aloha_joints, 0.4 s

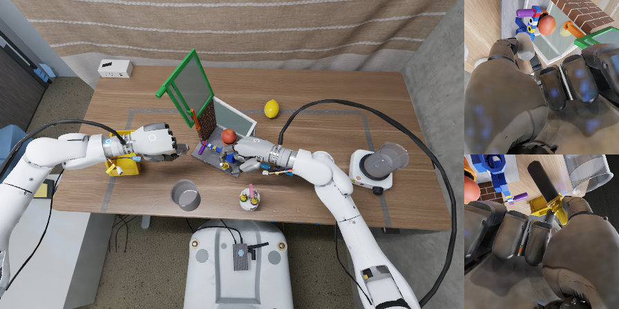R joints -51 -28 -17 -102 -17 27 42, 429 41 168, -23 64 -73, -88 -46 -12, 17, tips -51 -149 234, -50 -175 235, -26 -143 137, -5 -145 133, 14 -152 126. L joints 33 71 29 -96 61 -54 26, 467 186 187, 33 -25 -91, 46 -80 39, 18, tips -56 156 215, -58 185 217, -29 154 120, -8 155 117, 11 162 110. Camera 146 2 863, 42 2 -91, 2 -100 -2
[0.580, 1.245, 0.512, -1.680, 1.057, -0.950, 0.451, 0.19, -0.056, 0.156, 0.215, -0.058, 0.185, 0.217, -0.029, 0.154, 0.120, -0.008, 0.155, 0.117, 0.011, 0.162, 0.110, -0.898, -0.484, -0.292, -1.773, -0.305, 0.480, 0.732, 0.17, -0.051, -0.149, 0.234, -0.050, -0.175, 0.235, -0.026, -0.143, 0.137, -0.005, -0.145, 0.133, 0.014, -0.152, 0.126]

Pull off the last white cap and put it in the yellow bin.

[0.622, 1.253, 0.432, -1.610, 1.045, -0.968, 0.363, 0.13, -0.056, 0.156, 0.215, -0.058, 0.185, 0.217, -0.029, 0.154, 0.120, -0.008, 0.155, 0.117, 0.011, 0.162, 0.110, -0.898, -0.528, -0.260, -1.629, -0.113, 0.661, 0.776, 0.09, -0.051, -0.149, 0.234, -0.050, -0.176, 0.235, -0.026, -0.143, 0.137, -0.005, -0.145, 0.133, 0.014, -0.152, 0.125]
